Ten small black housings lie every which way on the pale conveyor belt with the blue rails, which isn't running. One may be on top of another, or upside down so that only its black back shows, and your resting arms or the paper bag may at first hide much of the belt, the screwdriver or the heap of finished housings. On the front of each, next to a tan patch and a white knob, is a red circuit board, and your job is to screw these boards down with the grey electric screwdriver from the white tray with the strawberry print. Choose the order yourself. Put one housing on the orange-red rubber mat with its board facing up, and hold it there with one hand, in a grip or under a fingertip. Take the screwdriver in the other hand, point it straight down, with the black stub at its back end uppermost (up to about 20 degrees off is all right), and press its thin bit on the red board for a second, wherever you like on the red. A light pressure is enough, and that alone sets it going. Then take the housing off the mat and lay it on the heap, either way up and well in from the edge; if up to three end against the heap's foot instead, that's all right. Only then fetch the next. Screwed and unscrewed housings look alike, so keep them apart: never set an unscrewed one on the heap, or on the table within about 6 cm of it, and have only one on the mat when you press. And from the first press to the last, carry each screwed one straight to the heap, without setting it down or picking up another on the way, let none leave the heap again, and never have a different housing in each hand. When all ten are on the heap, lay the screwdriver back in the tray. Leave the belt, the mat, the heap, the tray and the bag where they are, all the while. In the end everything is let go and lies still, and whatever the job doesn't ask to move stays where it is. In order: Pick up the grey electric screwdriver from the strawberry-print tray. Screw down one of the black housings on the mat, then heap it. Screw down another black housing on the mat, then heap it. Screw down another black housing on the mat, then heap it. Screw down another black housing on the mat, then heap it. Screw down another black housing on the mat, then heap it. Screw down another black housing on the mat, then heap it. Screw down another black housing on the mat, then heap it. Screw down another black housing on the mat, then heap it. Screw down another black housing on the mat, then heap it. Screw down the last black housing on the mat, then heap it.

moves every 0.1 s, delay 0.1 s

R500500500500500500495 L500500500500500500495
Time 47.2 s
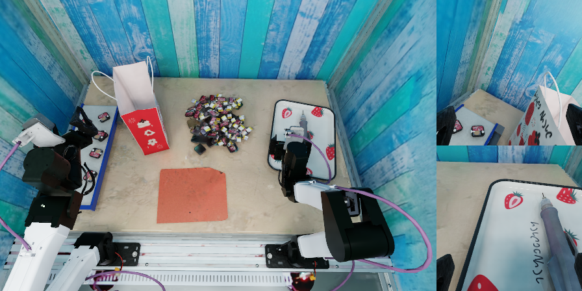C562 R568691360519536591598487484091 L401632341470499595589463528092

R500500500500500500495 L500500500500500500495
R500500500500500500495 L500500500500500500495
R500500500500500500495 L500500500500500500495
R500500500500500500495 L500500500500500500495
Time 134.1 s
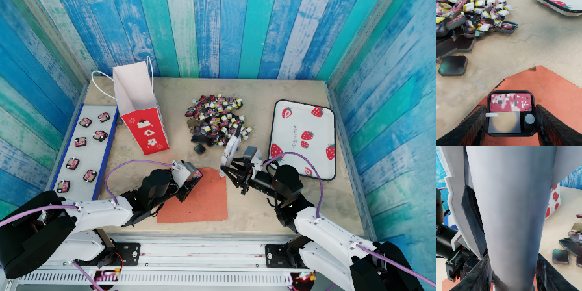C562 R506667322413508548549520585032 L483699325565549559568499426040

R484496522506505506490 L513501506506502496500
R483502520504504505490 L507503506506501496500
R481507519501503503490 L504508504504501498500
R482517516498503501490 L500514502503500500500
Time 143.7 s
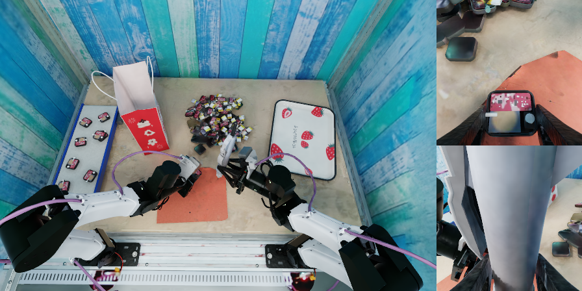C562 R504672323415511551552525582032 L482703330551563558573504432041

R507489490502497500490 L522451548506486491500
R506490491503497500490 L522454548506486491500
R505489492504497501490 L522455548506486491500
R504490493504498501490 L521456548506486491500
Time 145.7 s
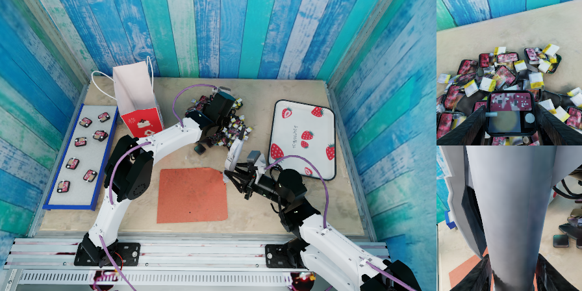C562 R509669319414513550551526582032 L505690392511560579597509479041

R503490494505497500490 L513487516509498490500
R503490494505497500490 L514486517510499488500
R503489494505498500490 L515482517511499488500
R502489494505497501490 L513482515511499488500
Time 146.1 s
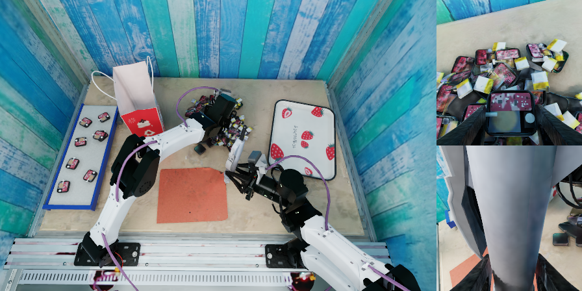C562 R510669318414514550551526582032 L505695394510560579598510481041

R501489494505497501490 L512484513510499489500
R501490495505497501490 L511486512509499490500
R501490495505498501490 L511486512508500490500
R501490495505498500490 L510486512508500490500
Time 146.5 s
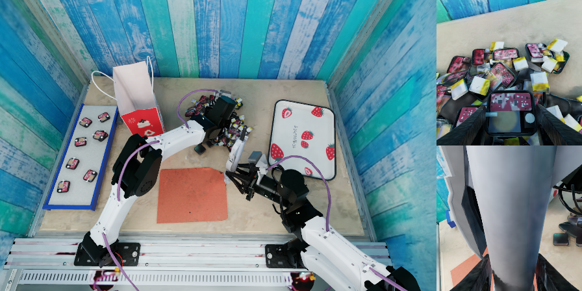C562 R510669318414514549551526582032 L505697394510559580598509481041

R501490495505498500490 L510487511508500490500
R501490496505498501490 L510487511508500490500
R501489496505498501490 L510487510507500491500
R501489496506498501490 L509487510507500492500
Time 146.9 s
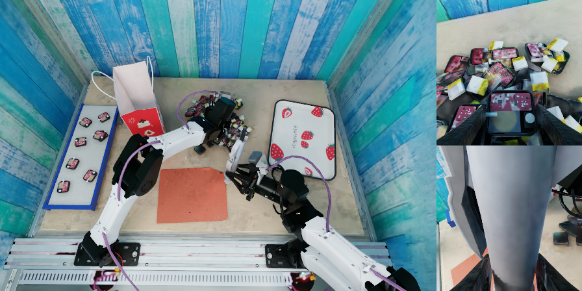C562 R510669318414514549551527582032 L506698395511558581598508481041

R501489496506498501490 L509487510506500492500
R501489496506498501490 L509486510506500492500
R501489496506498501490 L509486509506500492500
R501489496506498501490 L509486509506500492500
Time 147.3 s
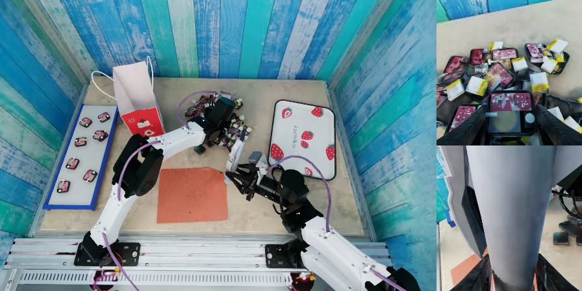C562 R510669318414514549551526582032 L506698395511558581598508481041

R500490496505498501490 L509486509506500492500
R500493497503498500490 L509486509506500492500
R500497499 L509486509506500492500
L508486509506500492500
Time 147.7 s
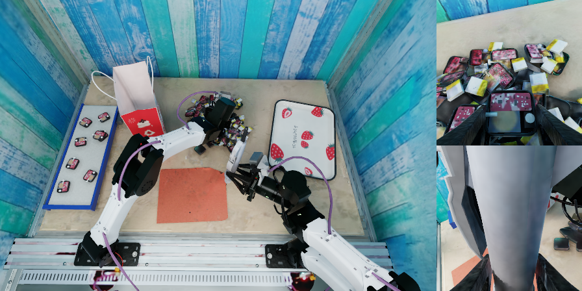C562 R510667317413511549550523583032 L506698395511557581598507481041

L508486508505500493500
L507487506504500494500
L507488504504501495500
L507487504504501495500
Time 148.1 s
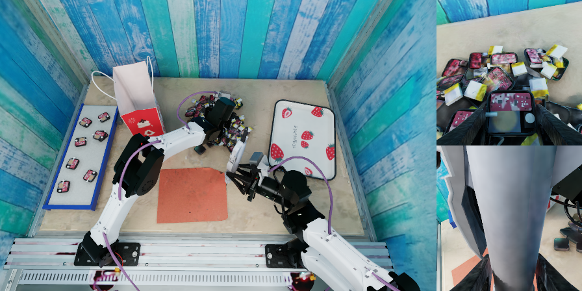C562 R510667317413511548550523584032 L506698396512556582598506482041

L507487504504501495500
R499498500 L506488504503501496500
R499497500 L506489503503501496500
R499496501 L506489503503501496500
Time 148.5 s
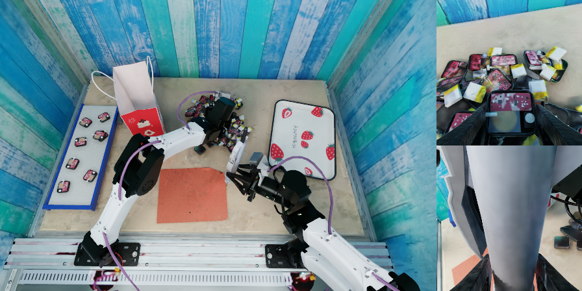C562 R510668317413512548550524584032 L506697396512555583598505482041

R499496501 L506489503503501496500
R499495501 L506489503503501496500
R499495501 L506489503503501496500
R499495501 L506490503503501496500
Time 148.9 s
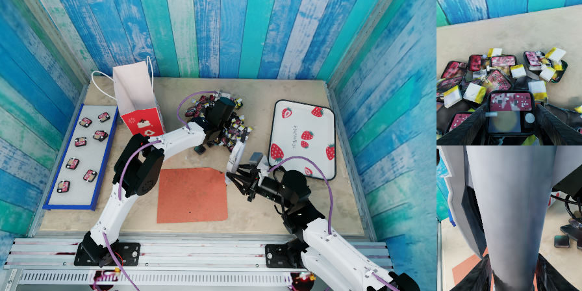C562 R510668317413512548550524584032 L507697397512555583598505482041

R499495501 L505491502502501497500
R499495501 L504493501
R499495501 L503494501
R499495501 L503494501
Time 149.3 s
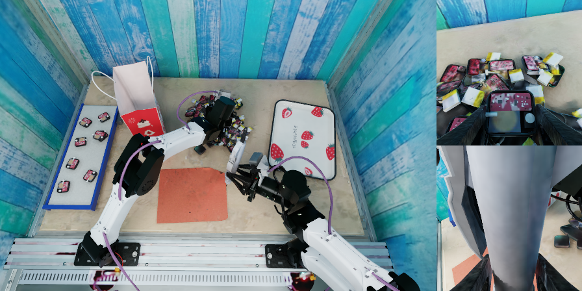C562 R510668317413512548550524584032 L507696397513553584598503482041

R499495501 L503494501501501499522
R499495501 L503494500501501499522
R500496501 L503494501501501499512
R500497501 L503494500
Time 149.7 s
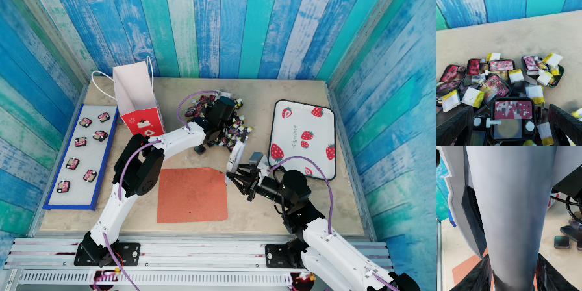C562 R510667317413512548549523584032 L507696397513553584598503482061

L503494500
L503494500
L502471496498501498500
L500449492496501498500
L495435478491500494500
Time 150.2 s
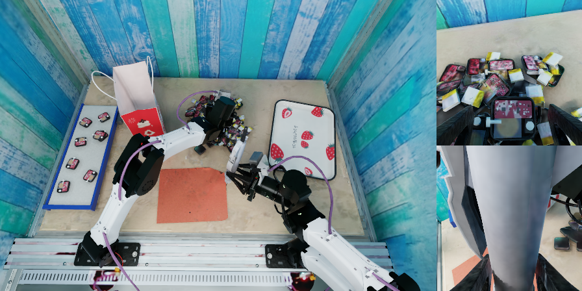C562 R510667317413512548549523584032 L507696397513554583598503482062

L489424466489498489500
L489434468491498490500
L484435461490496488500
L479445451486494488500
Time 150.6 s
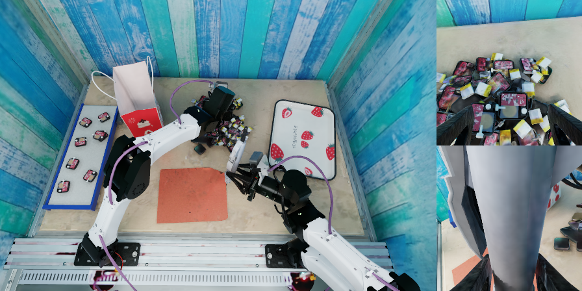C562 R510667317413512548549523584032 L505682391515561578599495485062

L473449440483492487500
L468447432483490487500
L475460447487492490500
L479469451489493492500
